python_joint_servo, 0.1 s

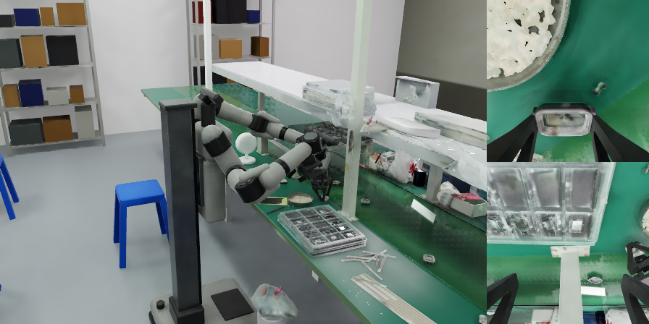R joints 60 94 106 -119 23 -72 -99, 355 -310 183, 34 -3 -94, 9 100 0, 89. L joints -68 -21 -69 -41 -120 -66 8, 510 -167 26, 11 -16 -98, 83 55 0, 46. Torso joints 492. Base. Camera -540 -1611 830, 39 86 -34, 91 -41 0
right.servo_j([1.041, 1.648, 1.842, -2.078, 0.404, -1.251, -1.735])
right.gripper.move(0.089)
left.servo_j([-1.181, -0.372, -1.200, -0.712, -2.090, -1.151, 0.141])
left.gripper.move(0.046)
torso.move(0.492)
base.move(0.000, 0.000, 0.000)

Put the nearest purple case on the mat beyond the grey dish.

left.servo_j([-1.180, -0.393, -1.200, -0.684, -2.097, -1.136, 0.154])
left.gripper.move(0.035)
